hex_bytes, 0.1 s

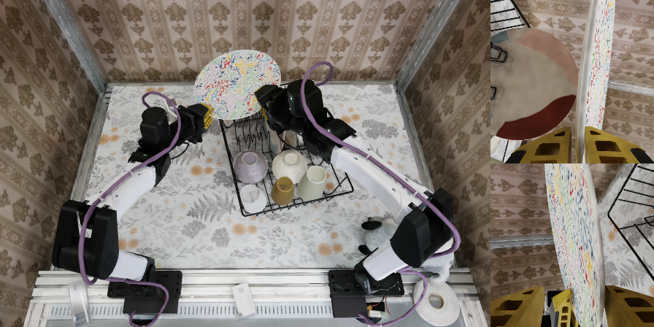R 39 671 562, -56 40 73, 34 91 -24, 41. L -101 723 572, 66 15 74, -2 -98 21, 4. Camera 992, 0 87 49, 100 0 0

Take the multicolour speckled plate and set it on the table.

82081D79F80986F747B4B8D97AF763848869811FF2
